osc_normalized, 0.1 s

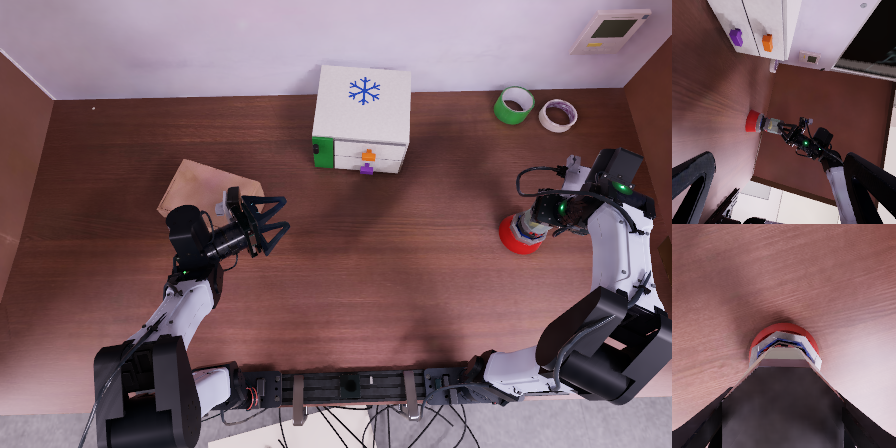R 335 -422 137, 34 -11 -93, -31 -95 0, 58. L 325 136 183, 50 -85 -15, 22 -4 98, 82. Camera 29 34 894, 36 -1 -93, -2 -100 0

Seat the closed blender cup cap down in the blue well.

[-0.001, 0.000, -0.016, 0.000, 0.000, 0.000, 0.14, 0.000, 0.000, 0.000, 0.000, 0.000, 0.000, -0.76]
